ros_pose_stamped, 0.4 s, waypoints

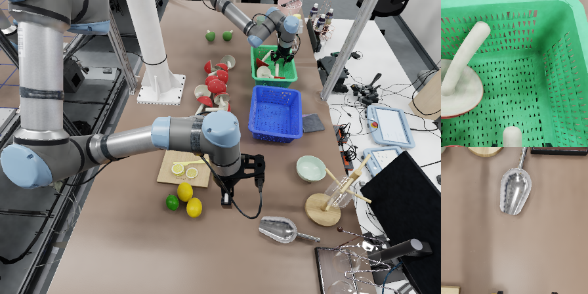R 434 -835 332, 10 -6 -99, -1 -100 5, 52. L 718 172 97, 2 25 -97, 100 -9 0, 51. Camera 420 -1130 1011, -3 57 -82, 100 6 1
right_pose: {position: {x: 0.4344, y: -0.8348, z: 0.3320}, orientation: {x: 0.998, y: -0.006, z: 0.048, w: 0.028}}
right_gripper: {position: 0.0523}
left_pose: {position: {x: 0.7178, y: 0.1715, z: 0.0974}, orientation: {x: -0.731, y: -0.670, z: -0.092, w: 0.087}}
left_gripper: {position: 0.0515}

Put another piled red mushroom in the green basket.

right_pose: {position: {x: 0.4337, y: -0.8352, z: 0.3319}, orientation: {x: 0.998, y: -0.006, z: 0.048, w: 0.027}}
right_gripper: {position: 0.0525}
left_pose: {position: {x: 0.7180, y: 0.1736, z: 0.1264}, orientation: {x: -0.735, y: -0.666, z: -0.094, w: 0.088}}
left_gripper: {position: 0.0525}
